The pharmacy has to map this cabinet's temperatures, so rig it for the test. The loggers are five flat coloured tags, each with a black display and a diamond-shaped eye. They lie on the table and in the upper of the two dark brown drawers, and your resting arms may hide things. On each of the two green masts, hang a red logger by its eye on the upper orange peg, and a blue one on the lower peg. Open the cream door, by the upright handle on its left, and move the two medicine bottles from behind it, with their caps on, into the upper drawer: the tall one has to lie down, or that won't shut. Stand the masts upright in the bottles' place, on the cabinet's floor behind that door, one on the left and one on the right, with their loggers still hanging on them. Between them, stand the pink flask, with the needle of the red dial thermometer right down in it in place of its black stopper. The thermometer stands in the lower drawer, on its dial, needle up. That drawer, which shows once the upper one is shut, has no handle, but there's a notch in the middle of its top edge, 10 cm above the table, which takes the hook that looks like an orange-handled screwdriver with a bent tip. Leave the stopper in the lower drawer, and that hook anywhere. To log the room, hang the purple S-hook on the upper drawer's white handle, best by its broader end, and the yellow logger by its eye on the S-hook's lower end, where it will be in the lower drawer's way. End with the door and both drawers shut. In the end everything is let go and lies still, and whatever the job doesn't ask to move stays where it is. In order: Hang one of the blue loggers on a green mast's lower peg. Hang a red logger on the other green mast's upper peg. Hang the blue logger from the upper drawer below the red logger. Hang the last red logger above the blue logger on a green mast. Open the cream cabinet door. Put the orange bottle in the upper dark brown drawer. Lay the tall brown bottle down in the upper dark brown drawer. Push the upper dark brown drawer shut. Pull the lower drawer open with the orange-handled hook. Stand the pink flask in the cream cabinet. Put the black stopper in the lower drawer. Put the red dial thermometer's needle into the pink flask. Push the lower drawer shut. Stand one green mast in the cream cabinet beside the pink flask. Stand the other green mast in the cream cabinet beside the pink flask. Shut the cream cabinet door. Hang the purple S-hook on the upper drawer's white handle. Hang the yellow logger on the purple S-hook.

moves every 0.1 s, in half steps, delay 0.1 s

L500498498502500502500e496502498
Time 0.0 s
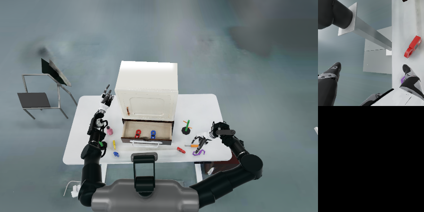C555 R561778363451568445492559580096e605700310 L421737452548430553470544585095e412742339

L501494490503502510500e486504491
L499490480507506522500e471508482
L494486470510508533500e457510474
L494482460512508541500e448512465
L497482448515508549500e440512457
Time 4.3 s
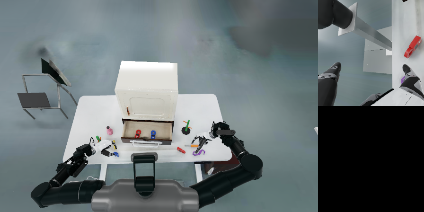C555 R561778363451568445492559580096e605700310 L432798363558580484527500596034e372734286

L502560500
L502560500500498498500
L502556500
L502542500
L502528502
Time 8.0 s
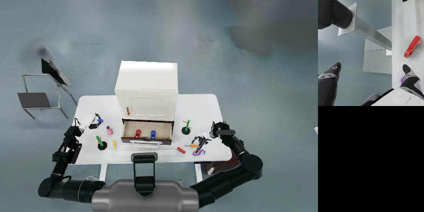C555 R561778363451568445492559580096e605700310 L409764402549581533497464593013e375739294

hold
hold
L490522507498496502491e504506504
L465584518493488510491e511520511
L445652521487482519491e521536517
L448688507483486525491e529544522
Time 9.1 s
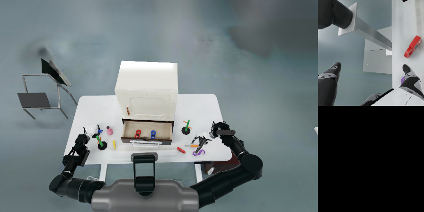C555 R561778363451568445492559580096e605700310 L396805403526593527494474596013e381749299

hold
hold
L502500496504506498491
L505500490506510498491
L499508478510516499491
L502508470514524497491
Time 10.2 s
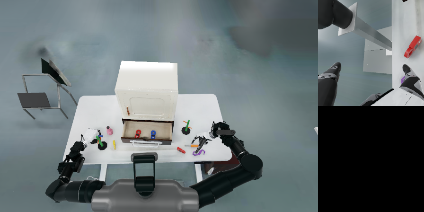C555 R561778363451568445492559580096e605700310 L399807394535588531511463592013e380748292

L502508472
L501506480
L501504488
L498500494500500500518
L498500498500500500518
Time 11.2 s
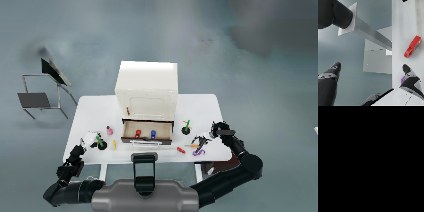C555 R561778363451568445492559580096e605700310 L399808390535588532511462592021e379747288

L495500488
L489498479
L485494473
L485494473
L487496475
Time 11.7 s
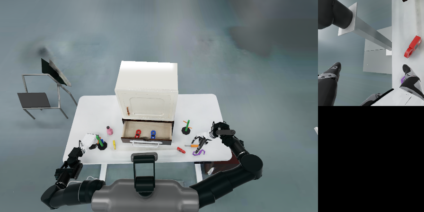C555 R561778363451568445492559580096e605700310 L398807386535588532511462592021e378745285

L491496481
L493496486
L493496486
L493496486
L493498488
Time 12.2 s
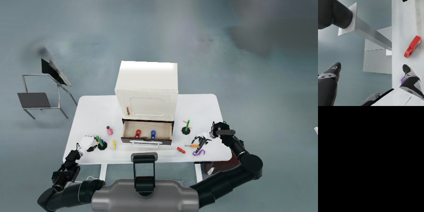C555 R561778363451568445492559580096e605700310 L395807381535588532511462592021e376743282

L495498490
L496498494
L498498498
hold
hold
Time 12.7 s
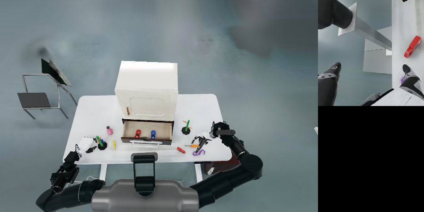C555 R561778363451568445492559580096e605700310 L395807379535588532511463592021e376742280

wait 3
R500502502e500500500
R502506508504498498500e500504502
R501514514510494497500e500508504
R499522520512492495500e500510506
R497526522516488495500e497514510
R494528528520484495500e497518510
R490532528522480495500e497522512
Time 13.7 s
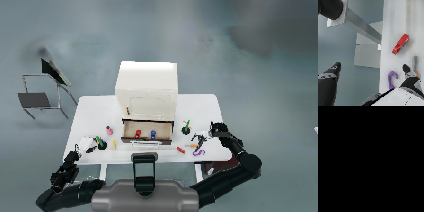C555 R562782368459577451488549586096e604703311 L394806379535588532511462592022e376742280

R486534527522476495500e497526514
R481534525524472495500e497530512
R477534523526470497500e497532512
R473536515524466497500e497532510
R467534508522462497500e495534510
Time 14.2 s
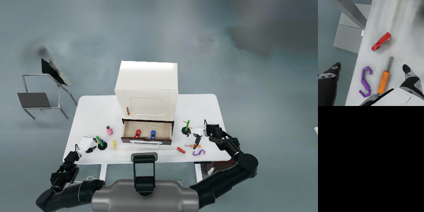C555 R559789377474589464468527591096e604709314 L394806379535588532511462592022e376742280

R464534502522460499500e496536508
R466534494522458499500e498536504
R469534486518458499500e498534502
R469532480514460499500e496532502
R471532476512464499500e496530500
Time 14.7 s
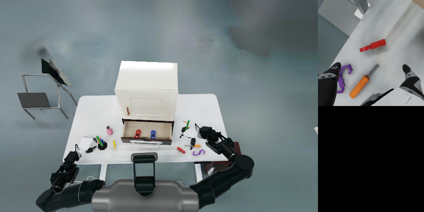C555 R551796378488597477436510576096e603717315 L394806379535588532511462592022e376742280

R475530475512466499500e498528498
R479526475508470500500e498524496
R483520475506476500500e498520498
R491516483504482498500e498514498
R493510488502488500500e498510500
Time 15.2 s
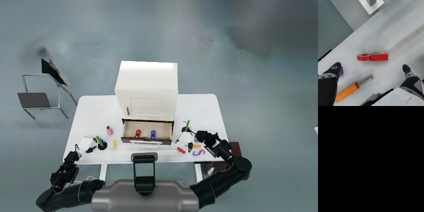C555 R546802373495599484418505557096e603723314 L394806379535588532511462592022e376742280

R496506496e500504500
hold
hold
hold
hold
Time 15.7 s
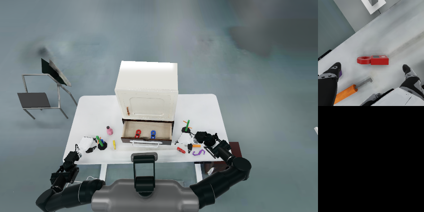C555 R546803372495599485416504554096e602724314 L394806379535588532511462592022e376742280

R500510498500500500487
R500520498500500500487
R500528498498500498495
R500532500
R498530500
R500526500
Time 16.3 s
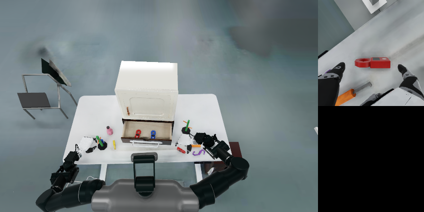C555 R546808372496599484416505554084e601726315 L394806379535588532511462592022e376742280

R500524500
R500524498
R500518498
R500508498500500500460e498492506
R500502500500500500460e500490506
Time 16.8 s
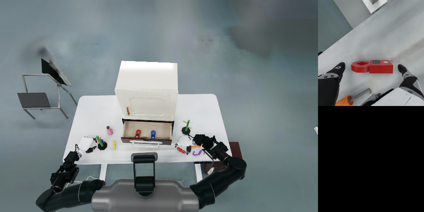C555 R546814371496599483416506554074e600729316 L394806379535588532511462592022e376742280

R500492508504502500460
R500496506502502500460
R500498502500500500460
R502488500
R500478500
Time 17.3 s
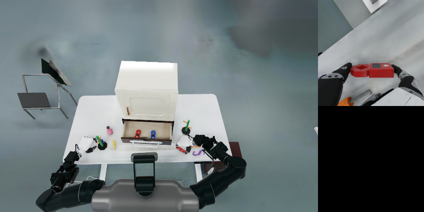C555 R546813372496599484416505554064e600727317 L394806379535588532511462592022e376742280

R500462504
R500450504
R502456504
R502466504
R502482502
